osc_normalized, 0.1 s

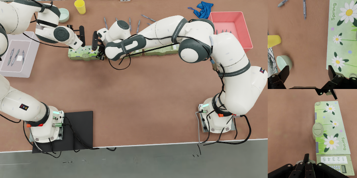R 386 210 80, 0 55 -84, 100 -4 -2, 0. L 513 371 130, 56 14 -81, -83 5 -56, 88. Camera -247 -3 1105, 35 -2 -94, -5 -100 0

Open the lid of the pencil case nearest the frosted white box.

[-0.005, -0.002, -0.045, 0.000, 0.000, 0.000, 0.99, -0.075, -0.015, -0.041, -0.038, -0.031, -0.003, -0.99]
